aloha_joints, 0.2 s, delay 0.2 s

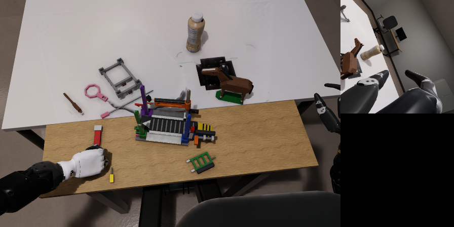R joints -6 -43 -8 -22 -9 4 -18, 428 -340 317, 85 53 -2, 25 -37 89, 26, tips -1 92 171, -1 139 178, -14 100 120, -32 100 120, -50 102 118. L joints -54 70 -93 -3 85 -3 22, 395 298 13, 55 10 -83, 1 -99 -11, 41, tips -1 94 166, -5 149 175, 7 102 116, 26 106 115, 44 111 111. Camera 117 64 872, 44 -3 -90, -8 -100 0
[-0.948, 1.223, -1.622, -0.060, 1.479, -0.060, 0.391, 0.42, -0.001, 0.094, 0.166, -0.005, 0.149, 0.175, 0.007, 0.102, 0.116, 0.026, 0.106, 0.115, 0.044, 0.111, 0.111, -0.102, -0.746, -0.132, -0.389, -0.166, 0.061, -0.314, 0.26, -0.001, 0.092, 0.171, -0.001, 0.139, 0.178, -0.014, 0.100, 0.120, -0.032, 0.100, 0.120, -0.050, 0.102, 0.118]

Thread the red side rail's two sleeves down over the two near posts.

[-0.941, 1.215, -1.625, -0.054, 1.484, -0.051, 0.381, 0.41, -0.001, 0.095, 0.166, -0.005, 0.149, 0.175, 0.007, 0.102, 0.116, 0.026, 0.106, 0.115, 0.044, 0.111, 0.111, -0.102, -0.746, -0.132, -0.389, -0.166, 0.061, -0.314, 0.30, -0.001, 0.092, 0.171, -0.001, 0.139, 0.178, -0.014, 0.100, 0.120, -0.032, 0.100, 0.119, -0.050, 0.102, 0.118]
